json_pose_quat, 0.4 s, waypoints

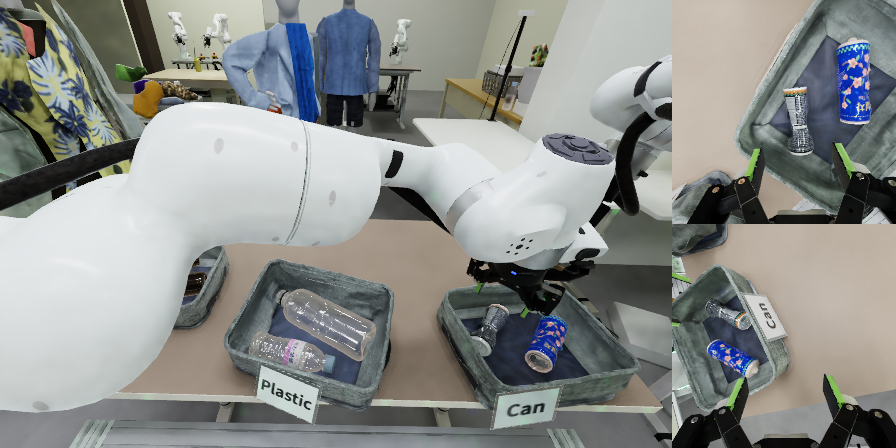R 505 -504 174, -16 42 -89, 90 -30 -30, 88. L 342 -322 138, 22 -19 -96, -68 -73 -1, 77. Camera -37 5 575, 82 -1 -58, 1 -100 3
{"right": {"position": [0.505, -0.504, 0.174], "rotation": [0.225, -0.805, -0.546, -0.053], "gripper": 0.088}, "left": {"position": [0.342, -0.322, 0.138], "rotation": [0.048, 0.920, -0.363, 0.138], "gripper": 0.077}}

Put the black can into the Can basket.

{"left": {"position": [0.343, -0.324, 0.146], "rotation": [0.044, 0.920, -0.364, 0.136], "gripper": 0.088}}
